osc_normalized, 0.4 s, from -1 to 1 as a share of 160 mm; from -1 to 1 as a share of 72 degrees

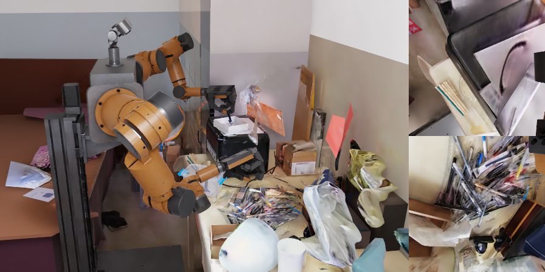R 487 -87 180, 44 -8 -89, -83 35 -44, 31, tips -98 -79 144, -91 -109 149, -66 -124 145, -37 -90 43, -19 -109 34. L 480 471 303, 13 -22 -97, 97 22 8, 0, tips -103 88 133, -85 95 131, -43 76 98, -37 90 42, -18 109 35. Camera 32 -1706 984, 13 93 -34, 99 -14 0

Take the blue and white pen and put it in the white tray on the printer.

[-0.001, 0.000, -0.002, 0.000, 0.000, 0.000, 0.60, 0.000, 0.000, 0.000, 0.000, 0.000, 0.000, 0.000, 0.000, 0.000, 0.000, 0.000, 0.000, 0.000, 0.000, 0.000, -0.006, -0.006, -0.020, -0.001, 0.019, 0.000, 1.00, 0.000, 0.000, 0.000, 0.000, 0.000, 0.000, 0.000, 0.000, 0.000, 0.000, 0.000, 0.000, 0.000, 0.000, 0.000]
